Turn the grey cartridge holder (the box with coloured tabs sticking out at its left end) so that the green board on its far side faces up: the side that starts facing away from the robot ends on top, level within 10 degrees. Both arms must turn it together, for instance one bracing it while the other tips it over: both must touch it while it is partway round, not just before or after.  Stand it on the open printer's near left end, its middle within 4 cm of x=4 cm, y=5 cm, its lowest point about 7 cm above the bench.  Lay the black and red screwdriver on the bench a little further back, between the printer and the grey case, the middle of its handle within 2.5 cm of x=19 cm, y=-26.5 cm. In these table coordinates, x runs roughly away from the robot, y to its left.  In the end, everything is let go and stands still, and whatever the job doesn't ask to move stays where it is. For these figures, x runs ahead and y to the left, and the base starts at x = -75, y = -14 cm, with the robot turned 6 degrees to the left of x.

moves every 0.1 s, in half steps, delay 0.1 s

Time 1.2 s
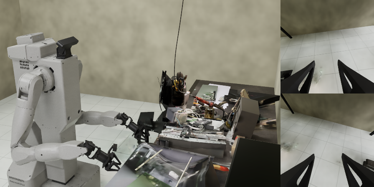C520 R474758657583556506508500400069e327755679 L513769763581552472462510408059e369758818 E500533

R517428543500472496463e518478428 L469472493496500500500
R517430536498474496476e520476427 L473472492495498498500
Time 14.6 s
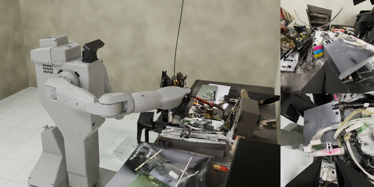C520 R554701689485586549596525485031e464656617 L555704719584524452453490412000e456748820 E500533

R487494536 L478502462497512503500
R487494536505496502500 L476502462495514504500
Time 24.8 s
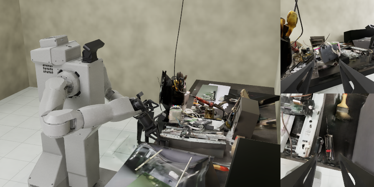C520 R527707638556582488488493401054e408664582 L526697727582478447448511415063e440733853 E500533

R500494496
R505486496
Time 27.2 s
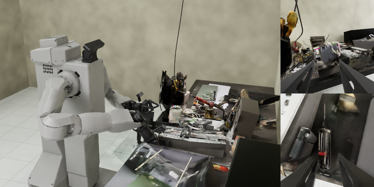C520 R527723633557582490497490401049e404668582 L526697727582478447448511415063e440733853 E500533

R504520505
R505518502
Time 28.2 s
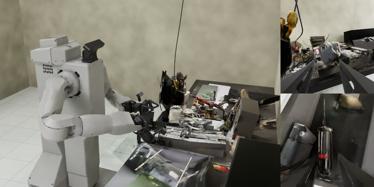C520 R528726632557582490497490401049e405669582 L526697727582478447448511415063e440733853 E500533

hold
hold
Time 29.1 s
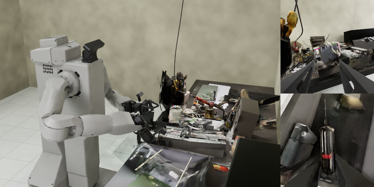C520 R528727633557582490497490401033e405669582 L526697727582478447448511415063e440733853 E500533

R500500500500500500467
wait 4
R509476490
R518452480
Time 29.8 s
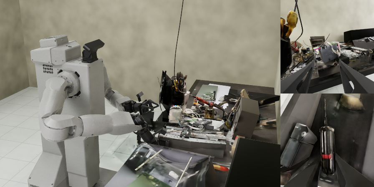C520 R528727633557582490497490401033e405669582 L526697727582478447448511415063e440733853 E500533

R539456464494502500490
R564462455486502497490
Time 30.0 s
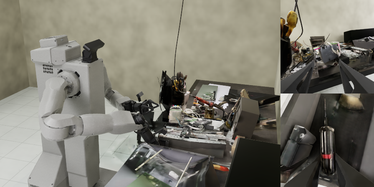C520 R530723630555583489497489401033e407668583 L526697727582478447448511415063e440733853 E500533

R552482470488502496490
R543496483491500499490
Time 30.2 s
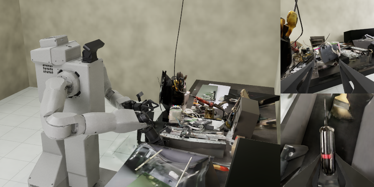C520 R537721625556581484495484401033e410667583 L526697726582478447448511415063e440733853 E500533

R538500482493500499490
R541500473493500499490
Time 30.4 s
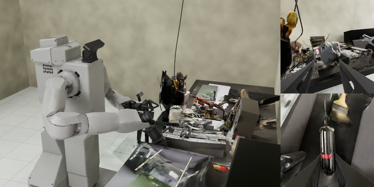C520 R539722624556581483496482402033e413667584 L526697726582478447448511415063e440733853 E500533

R532502478
R524504484
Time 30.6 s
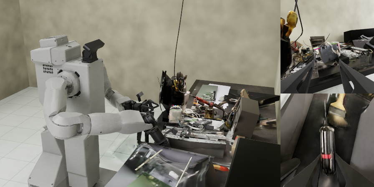C520 R543722622556581482496481402033e415667585 L526697726582478447448511415063e440733853 E500533

R519506488
R515508489
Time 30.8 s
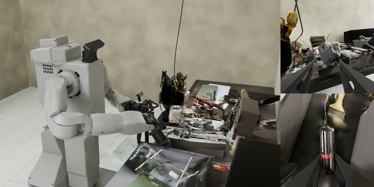C520 R544723621556580481496481402033e416667585 L526697726582478447448511415063e440733853 E500533

R512504493
R507506495
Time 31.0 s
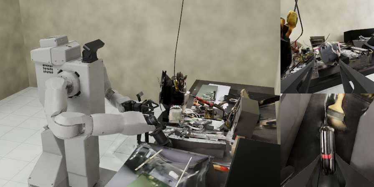C520 R546723620557580481496481402033e417668585 L526697726582478447448511415063e440733853 E500533

R504510498
R502512499
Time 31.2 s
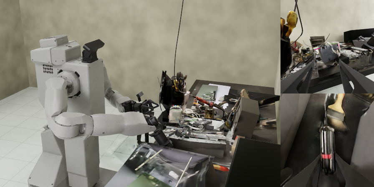C520 R546724620556580481496480402033e417668586 L526697726582478447448511415063e440733853 E500533

R500512500
R502506499
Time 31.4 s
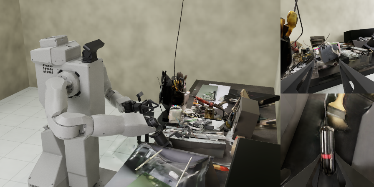C520 R545726620556581481496480402033e417668586 L526697726582478447448511415063e440733853 E500533

hold
R504498498
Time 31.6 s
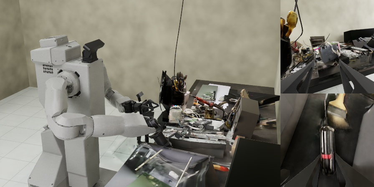C520 R546726620556581481496480402033e417669586 L526697726582478447448511415063e440733853 E500533

R504496498
R502496499
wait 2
R500500500500500500522
R500498500498500501522
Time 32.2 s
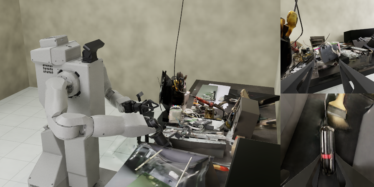C520 R546726620556581481496480402034e417669586 L526697726582478447448511415063e440733853 E500533

R500500500500500500521
R501500502500500500505
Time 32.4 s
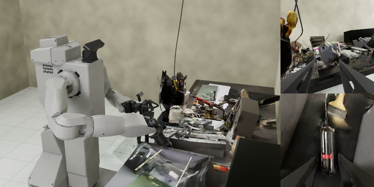C520 R546726620556581481496480402054e417669586 L526697726582478447448511415063e440733853 E500533

hold
hold
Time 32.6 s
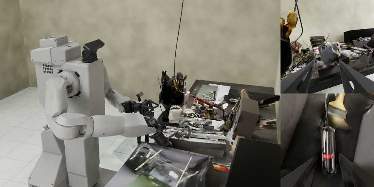C520 R546726620556581481496480402054e417669586 L526697726582478447448511415063e440733853 E500533

hold
R490478502
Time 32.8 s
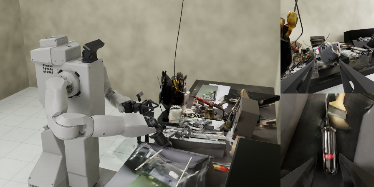C520 R546726620556581481496480402054e417669586 L526697726582478447448511415063e440733853 E500533

R479456506
R471432508
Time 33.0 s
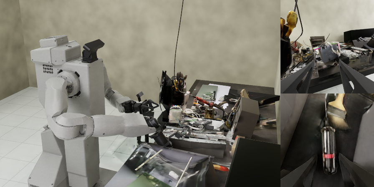C520 R545725620556581481496480402054e417668586 L526697726582478447448511415063e440733853 E500533

R468416500
R464412495
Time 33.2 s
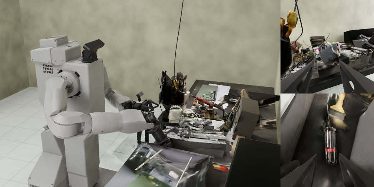C520 R542716622556581481496480402054e414665584 L526697726582478447448511415063e440733853 E500533

R461412499
R474446500
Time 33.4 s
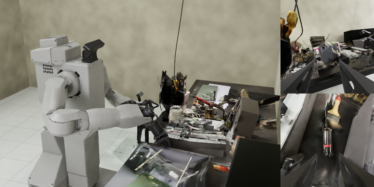C520 R538708622556581481496480402054e411662583 L526697726582478447448511415063e440733853 E500533

R490478496
R497502497
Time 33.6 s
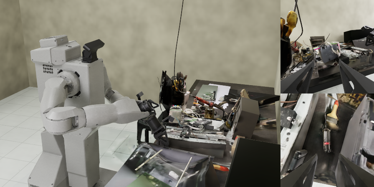C520 R537704623557580481496480402054e410661583 L526697726582478447448511415063e440733853 E500533

R495510498
R497504497
